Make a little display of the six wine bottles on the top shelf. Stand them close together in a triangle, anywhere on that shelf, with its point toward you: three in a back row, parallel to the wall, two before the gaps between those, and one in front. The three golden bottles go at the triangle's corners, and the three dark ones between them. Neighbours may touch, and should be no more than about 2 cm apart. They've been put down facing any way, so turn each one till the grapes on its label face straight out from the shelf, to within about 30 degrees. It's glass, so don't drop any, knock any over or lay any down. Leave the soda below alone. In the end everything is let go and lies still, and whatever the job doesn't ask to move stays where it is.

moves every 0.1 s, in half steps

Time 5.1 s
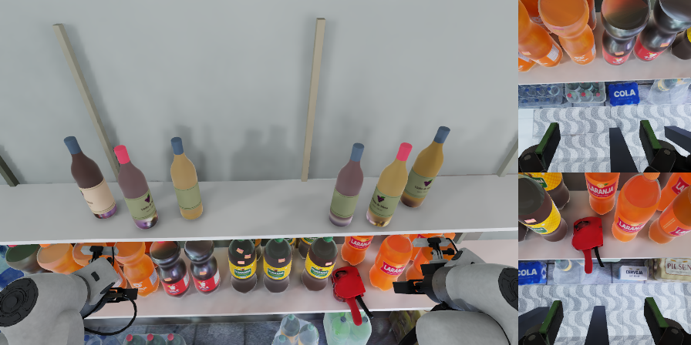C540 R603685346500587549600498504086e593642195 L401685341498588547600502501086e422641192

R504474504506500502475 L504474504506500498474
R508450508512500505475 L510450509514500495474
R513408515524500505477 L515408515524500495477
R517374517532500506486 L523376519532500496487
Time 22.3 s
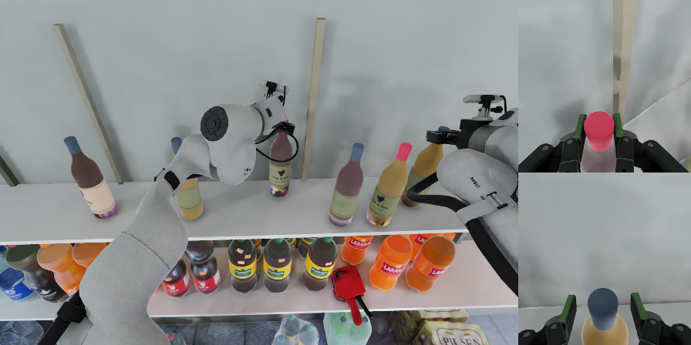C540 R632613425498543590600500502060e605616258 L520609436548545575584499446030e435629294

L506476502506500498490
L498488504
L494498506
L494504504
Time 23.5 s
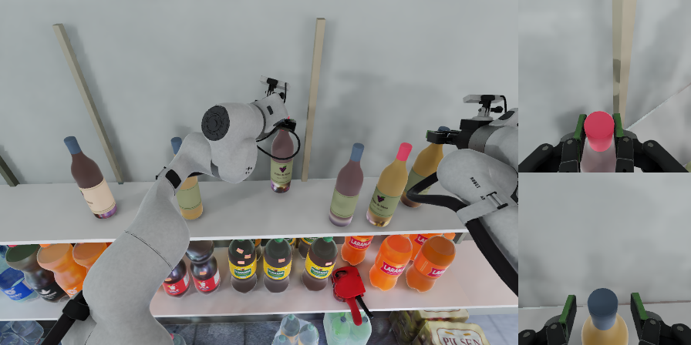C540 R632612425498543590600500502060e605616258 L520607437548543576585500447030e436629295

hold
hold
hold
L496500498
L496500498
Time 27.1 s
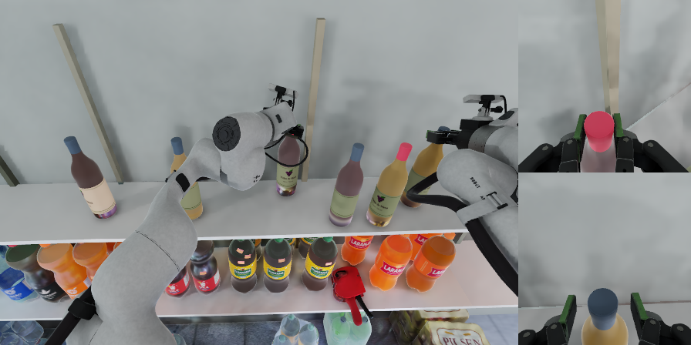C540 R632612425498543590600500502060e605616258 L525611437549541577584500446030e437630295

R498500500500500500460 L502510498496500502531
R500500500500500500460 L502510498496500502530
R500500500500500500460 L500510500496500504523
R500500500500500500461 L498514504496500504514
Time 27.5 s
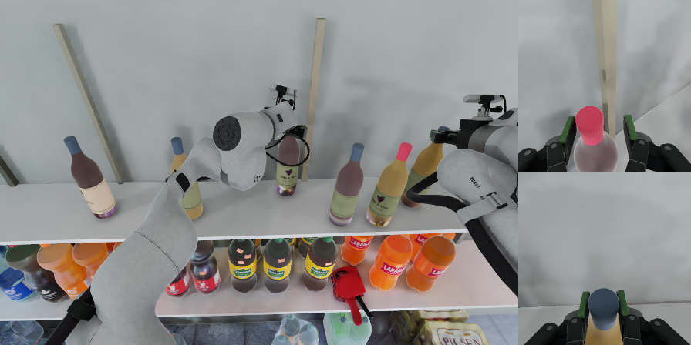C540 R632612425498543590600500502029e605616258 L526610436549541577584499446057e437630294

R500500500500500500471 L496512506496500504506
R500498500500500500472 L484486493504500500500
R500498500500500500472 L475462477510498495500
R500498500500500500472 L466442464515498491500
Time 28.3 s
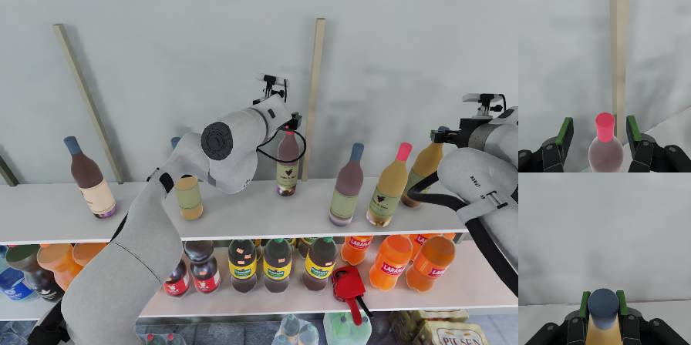C540 R631612425498545589600500502029e605616259 L517595429541529586590500457060e433623285

R449418515 L408500503504454498500
R425414520508500500490 L411506507502456498500
R425414520510500501490 L430512506500464500500
R419418521510500501490 L434512502498464500500
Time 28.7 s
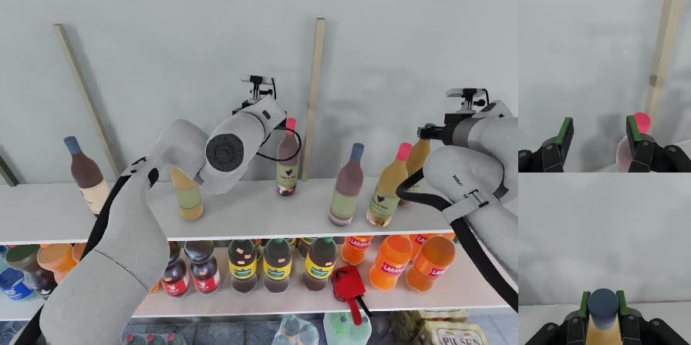C540 R621611428498547588600500503029e602616261 L504594430522525594597499478060e431621280

R421422522512500501490 L434510500498464500500
R427424520512502501490 L438508499500466502500
R425424520512502501490 L436508494500464502500
R421422522514502501490 L434510492500462502500
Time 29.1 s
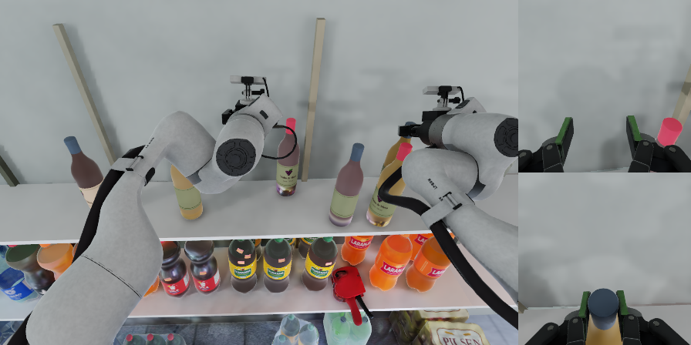C540 R608611430497548588600500503029e600615263 L493593430504524597600499496060e429620277

R425422520514502499490 L440510491500464502500
R423420522514502499490 L439510487500464502500
R421420524516502501490 L437510484500464502500
R425420522516502501490 L439510483500466504500
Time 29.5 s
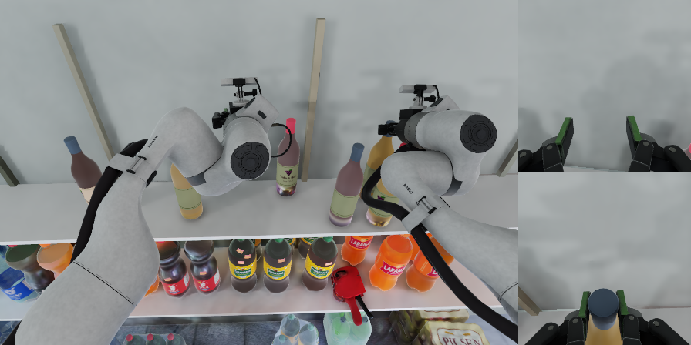C540 R596611433497549587600500503029e597615265 L484593428487523597599498513060e429619275

R421420522516502501490 L439512477500464504500
R419420523516502501490 L437514472500464504500
R425418522516502501490 L443514473500466504500
R421418522516500501490 L444514467500466504500
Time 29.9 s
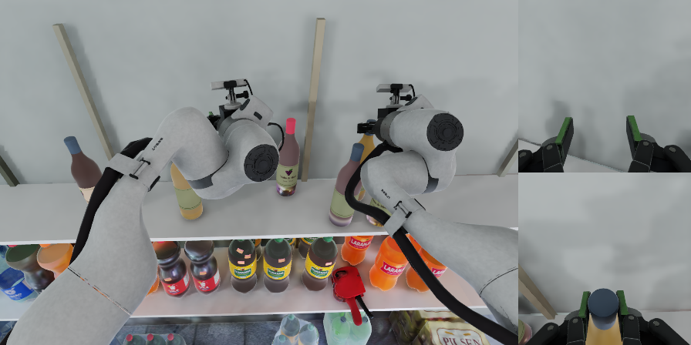C540 R581612435497548587600500503029e594616268 L472593424467521592594498534060e428618272

R419418521516500501490 L442516463500464504500
R423418520514500501490 L446516463500466504500
R421424518514502501490 L448518459500464504500
R417430517514502501490 L446518455500464506500
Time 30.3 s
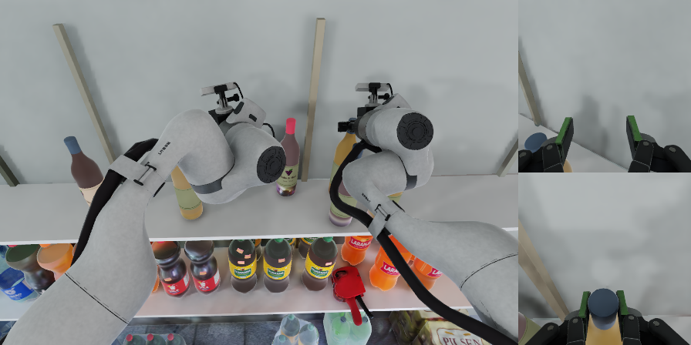C540 R568612438497547588600500503029e591616272 L461593418450520584586498551060e428618270

R419434515512502501490 L450518455500466506500
R425436512512500501490 L454518457500468506500
R433438508512500503490 L460516460498472504500
R444442507510500503490 L468516466498476504500
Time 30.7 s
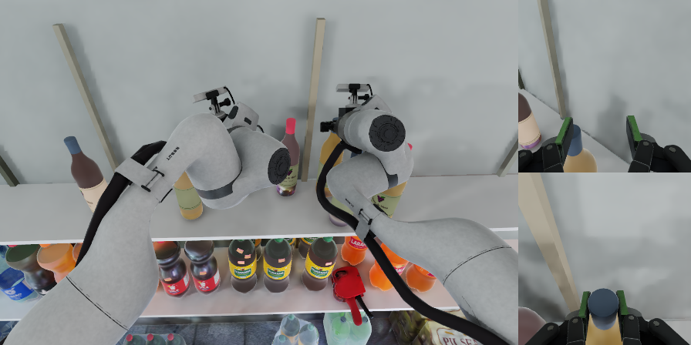C540 R557612440498546589600499503029e588617275 L452594412436518575576498565060e428617269

R454444505510500503490 L476514471498480504500
R460446504508500502490 L483514477498482506500
R470448502508500500490 L491514481496488506500
R474450503508500500490 L497514486496488504500
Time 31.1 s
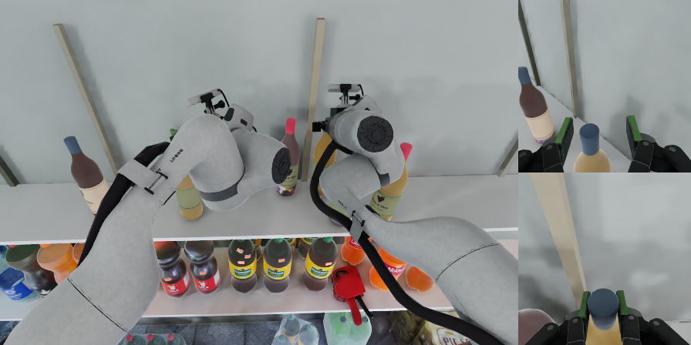C540 R553612440497546589600499503029e587617276 L448595409430518570570497571060e428617268

R476454501508500502490 L499512488496488504500
R476458501508500502490 L499512488496488504500
R474462501508500502490 L501512490496488504500
R470466500506500502490 L502512492496488504500
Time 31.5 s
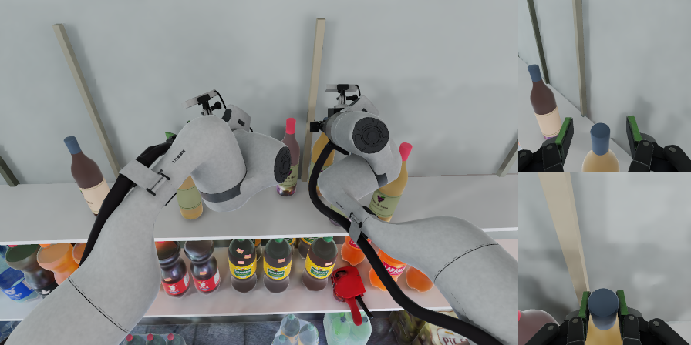C540 R551612440498545589600499503029e586618276 L445595406426518565566497575060e428617268

R472466500506500502490 L506512496496490506500
R476466501506498502490 L512510503496494506500
R480466501506498502490 L518512507496496504500
R484466501 L518512509496498504500
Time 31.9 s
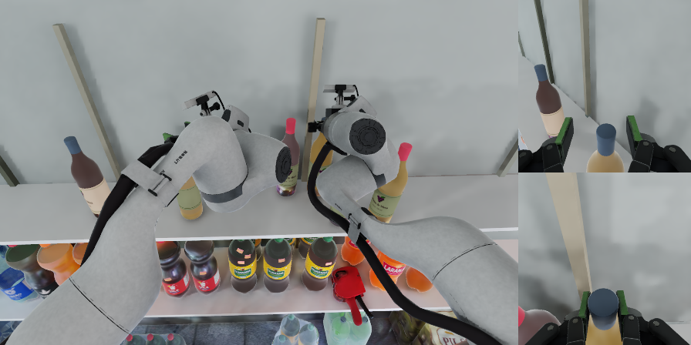C540 R550612440498544590600499502029e586618276 L444595405424517563564497577060e428617269

R484466501 L518512509496498504500
R484466501 L518512509494498504500
R486466501 L516510509496498504500
R492466502 L512504509
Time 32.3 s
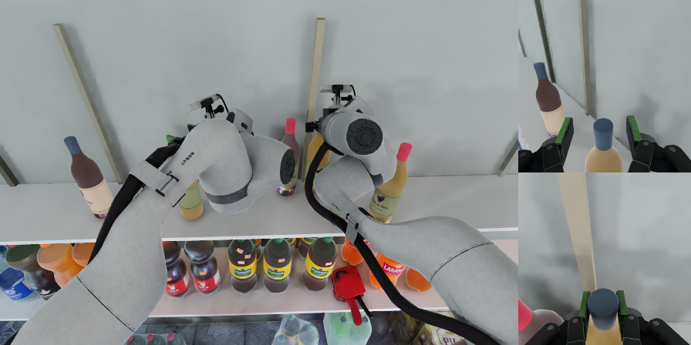C540 R547612440497544590600499503029e585618277 L446597405424517562563499577060e429618270

R500466502 L506496506
R508470500 L502494504
R512476499 L498492500
R510488499 L498494500
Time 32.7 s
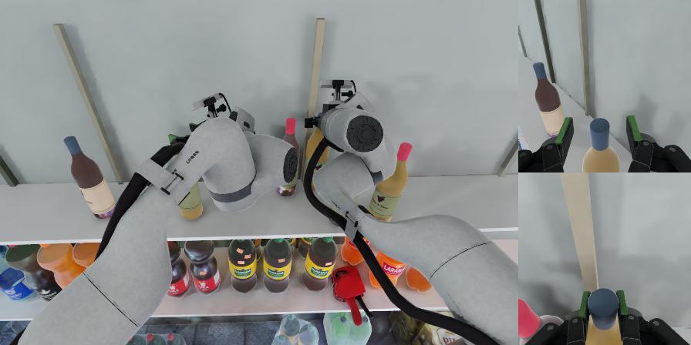C540 R547608441497542591600500503029e585618277 L446596406423517562563499578060e430618271

R506498498
R502504498
R500506498 L498504500
R498504498 L498504500
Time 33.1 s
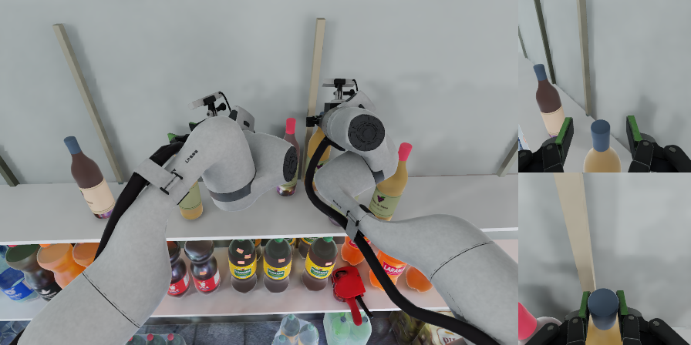C540 R548607441498542591600500502029e585618278 L446596406423517562563500578060e430618271

R498504498 L498504500
R498504498 L498504500
R498502498 L498504500
hold
hold
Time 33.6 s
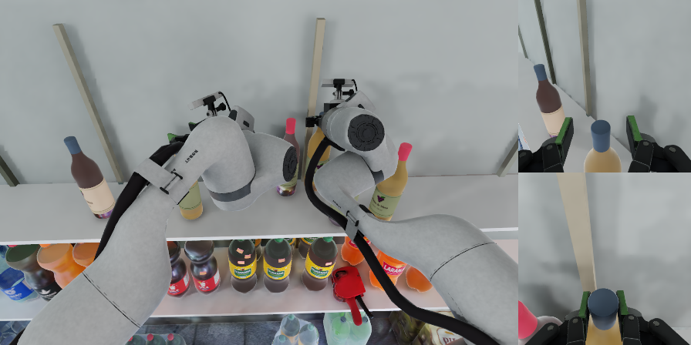C540 R548608441497542591600499503029e585618278 L446596406423517562563500578060e430618271

hold
hold
R496504498 L494518506496500496500
R490504495 L483534511492500492500
R478510493 L475550519491500487500
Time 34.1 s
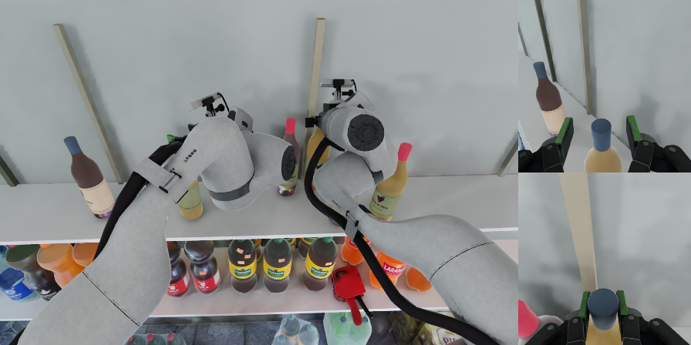C540 R547608441497542591600499504029e585618277 L445598407423519561562500578060e430618271

R472514492 L473554523491502487500
R476512493 L479542521493504490500
R482512495 L483538519495504490500
R490508495 L487534515495504490500
